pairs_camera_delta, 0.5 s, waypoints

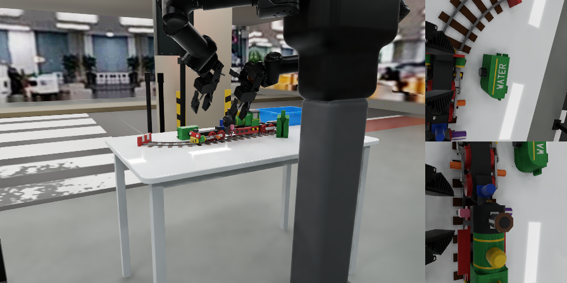R 109 -112 1454, -25 75 61, 84 -14 52, 46. L -60 -148 1400, -24 69 69, 78 -29 56, 46. Camera 344, 0 -97 -23

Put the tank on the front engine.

R: position x=+0 y=+1 z=+0 rotation rx=-0.1 ry=+0.1 rz=+0.2 grip=+1 | L: position x=-20 y=+64 z=+74 rotation rx=-7.8 ry=+1.6 rz=+6.1 grip=+1
